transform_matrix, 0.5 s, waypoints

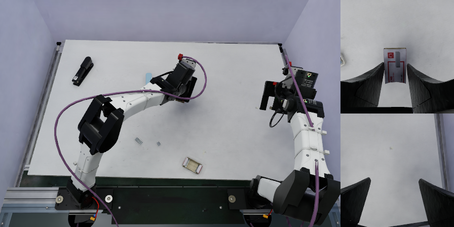R 301 -386 178, 67 -13 -73, -19 -98 0, 94. L 411 -51 91, 64 -31 -70, -39 -92 4, 43. Camera -175 12 948, 49 -1 -87, 0 -100 1
right matrix: 0.714 -0.187 0.675 0.301 -0.137 -0.982 -0.127 -0.386 0.686 -0.002 -0.727 0.178; gripper: 0.094
left matrix: 0.657 -0.394 0.642 0.411 -0.251 -0.918 -0.306 -0.051 0.711 0.040 -0.703 0.091; gripper: 0.043

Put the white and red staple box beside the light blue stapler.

right matrix: 0.714 -0.187 0.675 0.301 -0.138 -0.982 -0.127 -0.386 0.686 -0.002 -0.727 0.178
left matrix: 0.704 -0.024 0.710 0.503 0.024 -0.998 -0.057 0.020 0.710 0.057 -0.702 0.096; gripper: 0.036
